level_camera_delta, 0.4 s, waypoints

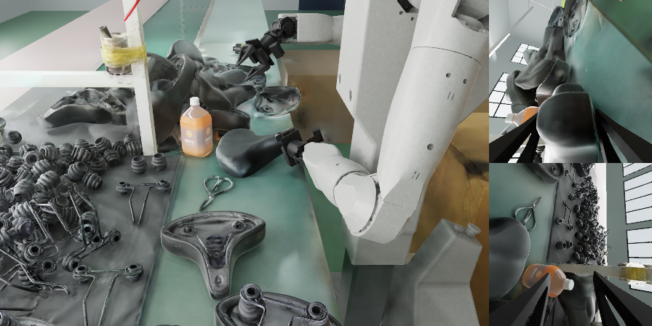R -4 394 1293, -61 49 -62, -56 -82 -9, 53. L 123 621 1241, -37 21 90, 38 92 -6, 64. Camera 682, 0 49 87, 100 0 0

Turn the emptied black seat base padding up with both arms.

R503515507503501495499 L501500500500500500526
